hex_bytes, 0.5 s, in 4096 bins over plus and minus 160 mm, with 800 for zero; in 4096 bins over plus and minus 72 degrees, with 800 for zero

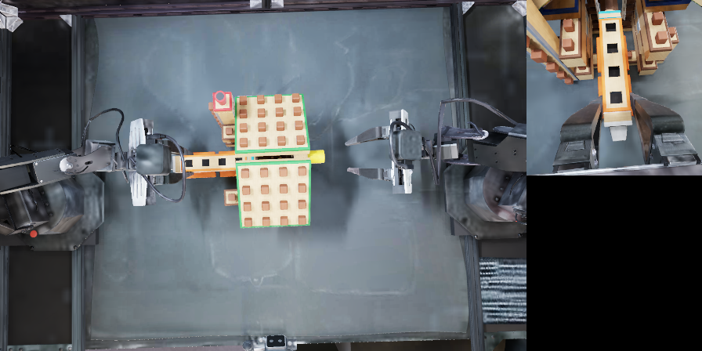R 169 751 87, -86 51 -2, 3 1 -100, 43. L -153 742 72, 73 68 3, 4 1 -100, 31. Camera 856, -1 100 7, 100 1 0

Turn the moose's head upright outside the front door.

8008008008008008005407BA7F18D2806830801FFF
